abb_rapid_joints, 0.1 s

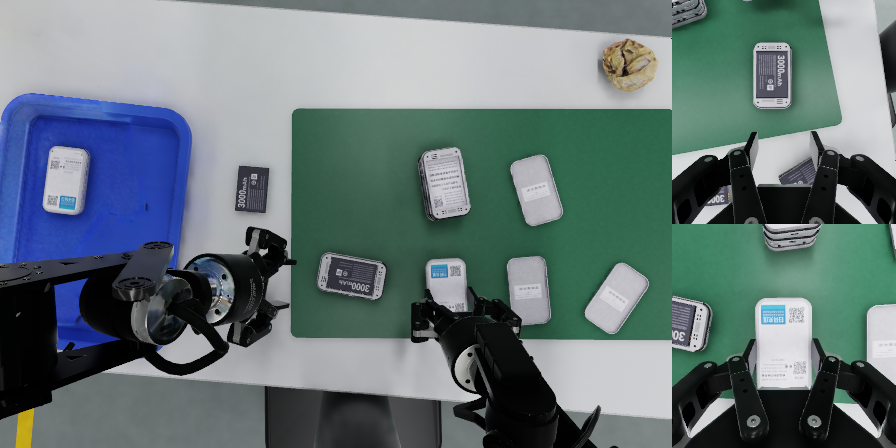R joints -11 4 54 93 -137 45 -44, 216 -133 42, 34 2 -94, 8 -100 0, 59. L joints -66 22 25 -92 -46 23 13, 230 105 91, -5 -36 -93, -99 14 0, 56. Camera 307 31 695, 1 1 -100, 4 -100 -1
T_ROB_R: MoveAbsJ [-11.1,3.6,54.1,92.9,-136.7,44.9,-44.2], vmax, fine, tool0;
T_ROB_R: g_MoveTo 59.1;
T_ROB_L: MoveAbsJ [-66.1,22.4,25.4,-91.5,-46.0,23.0,13.3], vmax, fine, tool0;
T_ROB_L: g_MoveTo 56.4;

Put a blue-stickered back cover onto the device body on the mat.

T_ROB_R: MoveAbsJ [-11.3,3.7,54.2,93.3,-136.8,45.1,-44.3], vmax, fine, tool0;
T_ROB_R: g_MoveTo 53.4;
T_ROB_L: g_MoveTo 55.7;
